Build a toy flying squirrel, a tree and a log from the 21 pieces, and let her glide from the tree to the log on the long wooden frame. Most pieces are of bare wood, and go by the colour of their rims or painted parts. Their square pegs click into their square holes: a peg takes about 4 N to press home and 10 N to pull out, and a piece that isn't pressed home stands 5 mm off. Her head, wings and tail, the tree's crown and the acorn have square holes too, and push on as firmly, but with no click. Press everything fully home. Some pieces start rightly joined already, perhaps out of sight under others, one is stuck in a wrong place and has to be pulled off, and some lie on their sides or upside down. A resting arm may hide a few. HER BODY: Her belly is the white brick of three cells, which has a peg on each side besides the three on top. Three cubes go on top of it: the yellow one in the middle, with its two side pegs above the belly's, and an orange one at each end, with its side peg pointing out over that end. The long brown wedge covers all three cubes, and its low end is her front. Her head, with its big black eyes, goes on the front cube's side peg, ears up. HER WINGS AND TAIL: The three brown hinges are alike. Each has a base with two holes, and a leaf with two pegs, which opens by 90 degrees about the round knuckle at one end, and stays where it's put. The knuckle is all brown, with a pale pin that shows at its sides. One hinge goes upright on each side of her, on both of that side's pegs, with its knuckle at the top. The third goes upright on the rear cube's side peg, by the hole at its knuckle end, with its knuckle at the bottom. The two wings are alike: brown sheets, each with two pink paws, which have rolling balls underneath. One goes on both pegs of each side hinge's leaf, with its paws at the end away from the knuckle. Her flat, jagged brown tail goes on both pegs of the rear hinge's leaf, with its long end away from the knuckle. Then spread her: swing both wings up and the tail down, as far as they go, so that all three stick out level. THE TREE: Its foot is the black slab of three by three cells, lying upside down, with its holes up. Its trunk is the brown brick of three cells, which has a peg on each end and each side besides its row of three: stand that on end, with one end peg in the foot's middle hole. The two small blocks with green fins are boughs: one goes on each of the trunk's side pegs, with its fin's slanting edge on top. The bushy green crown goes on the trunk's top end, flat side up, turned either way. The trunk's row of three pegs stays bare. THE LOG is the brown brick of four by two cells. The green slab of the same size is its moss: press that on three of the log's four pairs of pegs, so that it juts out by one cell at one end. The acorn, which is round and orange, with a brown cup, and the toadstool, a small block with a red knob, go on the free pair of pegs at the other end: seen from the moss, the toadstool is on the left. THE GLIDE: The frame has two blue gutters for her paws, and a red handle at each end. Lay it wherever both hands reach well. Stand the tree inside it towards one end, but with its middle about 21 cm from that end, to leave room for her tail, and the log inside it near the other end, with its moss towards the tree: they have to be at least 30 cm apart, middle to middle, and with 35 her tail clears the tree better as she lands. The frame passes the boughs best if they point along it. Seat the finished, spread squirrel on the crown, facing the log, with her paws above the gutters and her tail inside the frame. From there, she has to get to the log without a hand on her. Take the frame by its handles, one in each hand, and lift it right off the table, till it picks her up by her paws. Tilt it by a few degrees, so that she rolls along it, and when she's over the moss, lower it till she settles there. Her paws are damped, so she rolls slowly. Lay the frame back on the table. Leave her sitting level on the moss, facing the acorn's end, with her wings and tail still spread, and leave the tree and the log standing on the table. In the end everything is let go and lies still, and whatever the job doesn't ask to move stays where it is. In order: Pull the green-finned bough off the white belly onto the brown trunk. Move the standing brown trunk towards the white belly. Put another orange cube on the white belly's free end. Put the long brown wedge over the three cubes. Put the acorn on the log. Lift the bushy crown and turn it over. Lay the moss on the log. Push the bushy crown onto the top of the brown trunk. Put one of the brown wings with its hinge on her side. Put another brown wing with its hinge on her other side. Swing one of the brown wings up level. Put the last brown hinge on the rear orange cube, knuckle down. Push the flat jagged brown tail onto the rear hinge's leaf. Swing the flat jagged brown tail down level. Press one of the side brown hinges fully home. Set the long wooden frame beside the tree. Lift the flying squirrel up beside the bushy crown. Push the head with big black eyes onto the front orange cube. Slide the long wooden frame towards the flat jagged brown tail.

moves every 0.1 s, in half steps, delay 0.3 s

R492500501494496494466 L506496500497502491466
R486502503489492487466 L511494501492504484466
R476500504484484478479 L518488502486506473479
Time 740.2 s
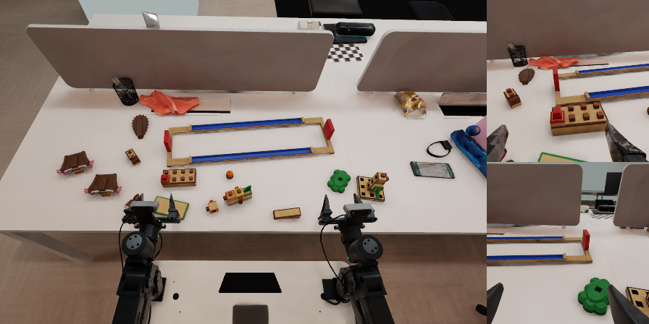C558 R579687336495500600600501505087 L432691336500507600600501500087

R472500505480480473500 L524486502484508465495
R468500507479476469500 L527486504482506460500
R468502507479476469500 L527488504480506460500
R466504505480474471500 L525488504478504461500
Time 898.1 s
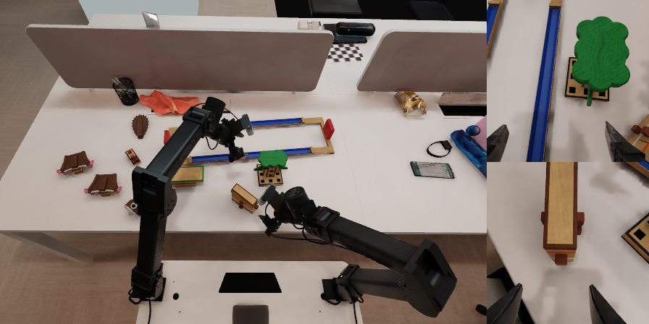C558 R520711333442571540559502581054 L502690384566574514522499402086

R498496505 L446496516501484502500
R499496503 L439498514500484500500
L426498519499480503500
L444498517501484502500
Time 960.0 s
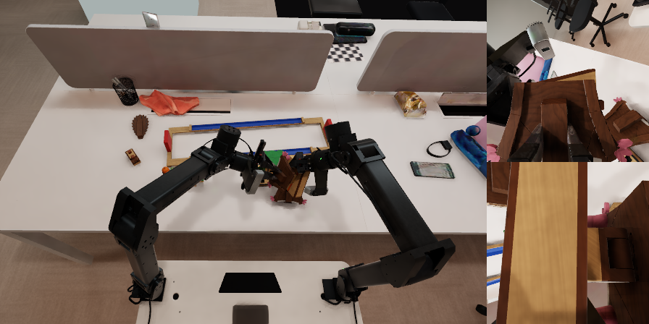C558 R540674355446578531417454470031 L529671345595527483468585458022

hold
hold
hold
hold
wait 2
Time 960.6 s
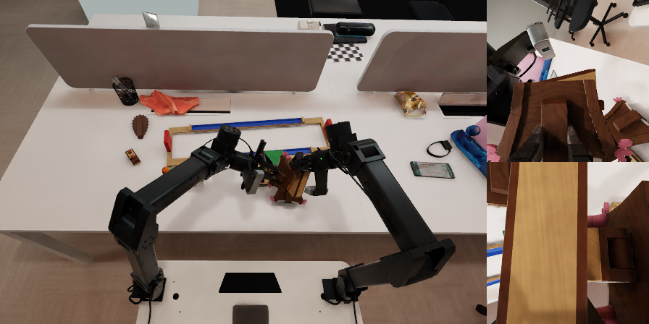C558 R540674355445578531417453469031 L529670345595528483468585458022

hold
R506500498496512495490 L497498499504488505490
R513502495492524488490 L496496495510476509490
R521504495487536481490 L499494496513468514490
R527502493487540479490 L503494497513468514490
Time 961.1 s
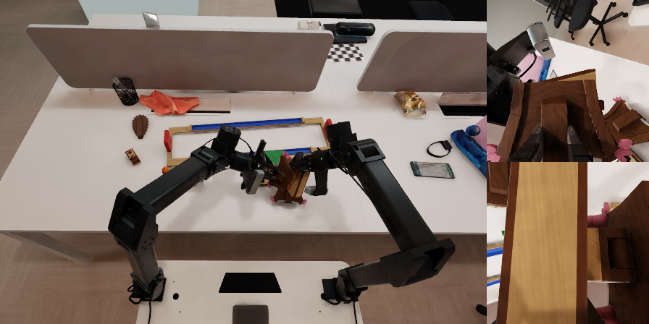C558 R539674355444577530418452469031 L528670344594529485467584458022

R526504491487540479490 L503496497513468514490
R526504489487540479490 L503496497513468514490
R524502490487540479490 L503494497513468514490
R523502488487538479490 L502496495513468514490
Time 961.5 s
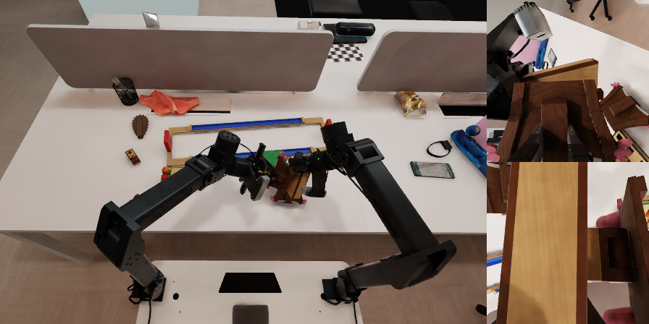C558 R542674353458584533410459489031 L527669343592539507467584457022

R521504487487538479490 L502498495511468513490
R523502486487538479490 L504498494511468513490
R518502492490526484490 L503500497507480508490
R516500490490524484490 L505498496507482508490
